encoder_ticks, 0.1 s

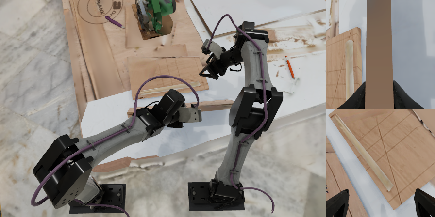R joints -10 130 124 -77 -39 -67, 474 -210 162, 20 61 -77, 87 -47 -15, 71. L joints -48 97 61 -9 1 47, 301 -114 130, 46 -54 -71, -86 -6 -51, 22. Camera 7 -34 829, 40 0 -92, -2 -100 -1
1929,3533,3456,1168,1600,1283,71,1496,3147,2743,1941,2060,2581,22

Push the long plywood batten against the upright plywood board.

1985,3515,3416,1153,1636,1163,68,1478,3110,2715,1934,1999,2542,0
